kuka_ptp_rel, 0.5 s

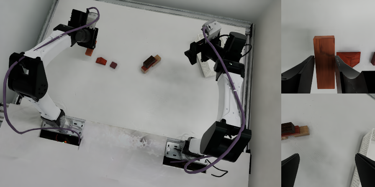R joints -5 88 72 -22 -41 -26, 423 -229 234, 62 61 -48, 69 -72 -2, 86. L joints -6 104 74 -30 0 0, 416 262 92, 49 -5 -87, -9 -100 0, 29. Camera -31 -84 998, 26 5 -96, 21 -98 0

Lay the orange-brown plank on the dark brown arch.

R: GRIP(86.2)
L: PTP_REL {A1 -8.47, A2 2.08, A3 7.61, A4 -5.82, A5 -1.06, A6 -2.11}
L: GRIP(12.8)
